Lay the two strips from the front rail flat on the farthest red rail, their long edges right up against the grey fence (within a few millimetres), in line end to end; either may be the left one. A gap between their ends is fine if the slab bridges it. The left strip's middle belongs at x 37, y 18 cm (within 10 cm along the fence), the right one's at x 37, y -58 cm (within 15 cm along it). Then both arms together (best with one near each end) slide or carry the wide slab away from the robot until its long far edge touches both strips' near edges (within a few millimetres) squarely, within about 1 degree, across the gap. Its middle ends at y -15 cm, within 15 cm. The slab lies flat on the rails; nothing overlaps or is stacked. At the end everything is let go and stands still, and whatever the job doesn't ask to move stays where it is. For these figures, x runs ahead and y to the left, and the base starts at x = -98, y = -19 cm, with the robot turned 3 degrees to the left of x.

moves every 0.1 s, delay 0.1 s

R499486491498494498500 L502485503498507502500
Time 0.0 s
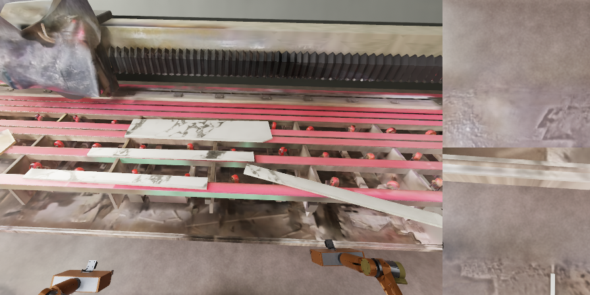C542 R611730344500587549600498502084e618652225 L386735325499587549600502499084e381650208 E500540

R496471482497488496500 L506470506497514504500
R497467480497487496500 L505465508497516505500
R497467479496487496500 L504464509497516505500
R497467480496487495500 L505465507497516505500
R496467481496487495500 L506464508497516504500
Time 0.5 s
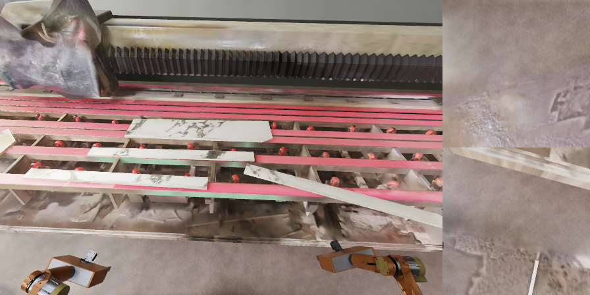C542 R610715335497590542597492522084e626651221 L388720327504590543596509472084e369648213 E500540

R496466485496486496500 L505464508497516504500
R496465490497486496500 L505463508498516505500
R497464495497487496500 L505461506497515505500
R497463499496487496500 L505460506497515505500
R497462501496486496500 L505460506497516504500
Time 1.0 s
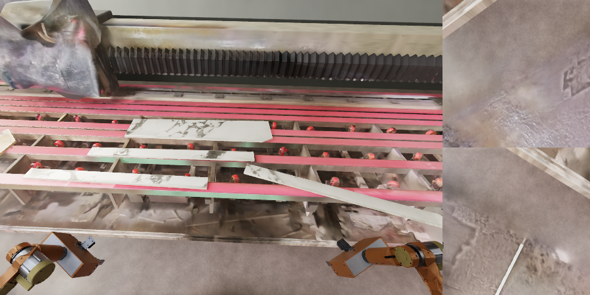C542 R609697328496594534588488546084e636649225 L391700330507594534582515444084e355644227 E500540

R496463502497486496500 L505460506497516504500
R496463502497487495500 L505460506498516505500
R497462501497487495500 L505460506498516504500
R497463503497486496500 L505460508497516504500
R497464505497486496500 L505460509497516505500
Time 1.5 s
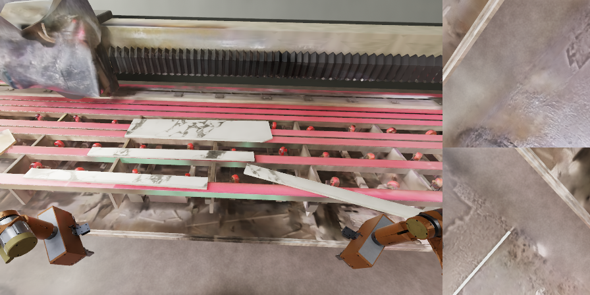C542 R608677328496597525573486567084e643647243 L392679331508596525559516421084e346639245 E500540

R497466509497487496500 L505464513497516505500
R497468512496487496500 L504468516497516504500
R498470516496486496500 L503469518498516504500
R498471519497486496500 L503470520498516504500
R498472520497487496500 L504471521497515504500
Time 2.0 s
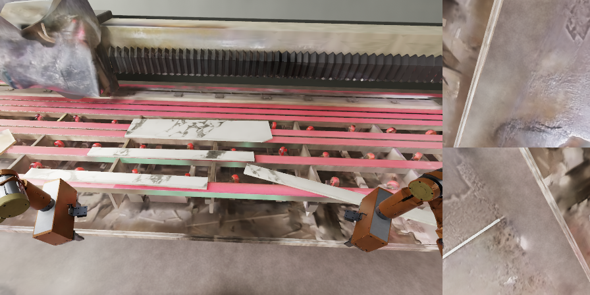C542 R606659334499599516551487585084e645640270 L394659338504599516526514405084e344630271 E500540

R498472519497487496500 L504471521497515504500
R499472519497486496500 L504471521497516504500
R499472519496486496500 L504471521497516504500
R498483511498493497500 L504483513499509502500
R498495504 L503495506
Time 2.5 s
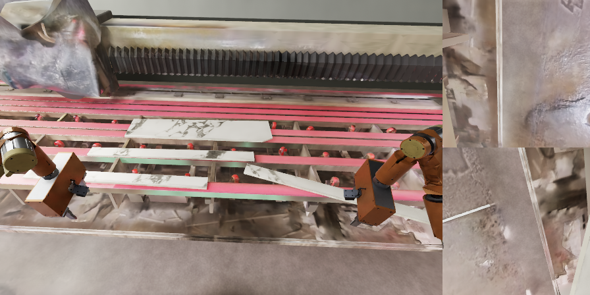C542 R606647343503600509532490594084e644632288 L394647347500600510500510400084e345621288 E500540

L502500502
L503499501
L503499501
L503500502
L502500501
hold
B505500499
B510500498
B514500498
B518500498
B519500498
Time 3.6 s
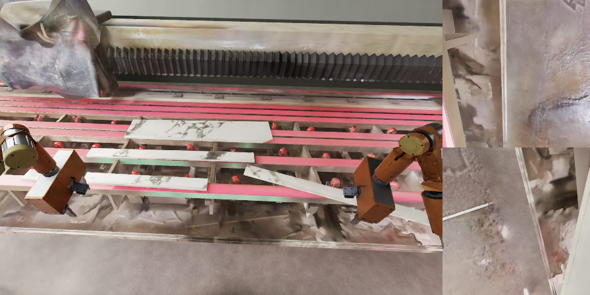C542 R606646343503600509531490595084e644631290 L394647347499600510500510400084e346620290 E500540

B519500498
B519499497
B519499497
B519499497
B519499497
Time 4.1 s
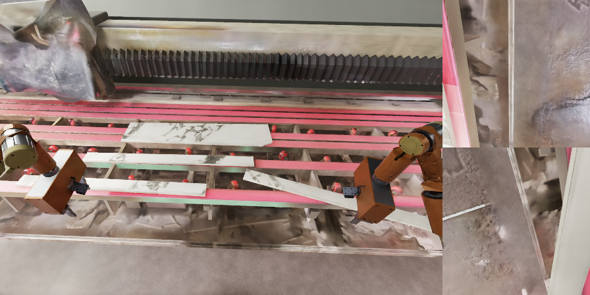C542 R606646343503600509531490595084e644631290 L394647347499600510500510400084e346620289 E500540

B519499497
B519499497
B519499497
B520499497
B520499497
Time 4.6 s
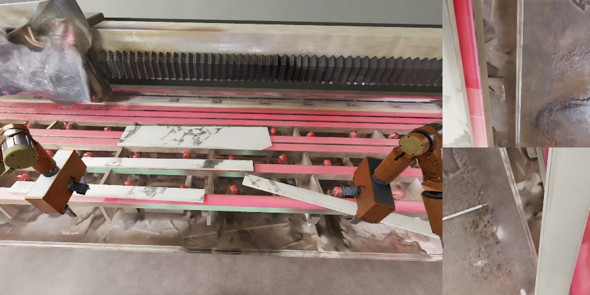C542 R606646343503600509531490595084e644631290 L394647347499600510500510400084e346620289 E500540

B520499497
B519499497
B519499498
B519499497
B519499497
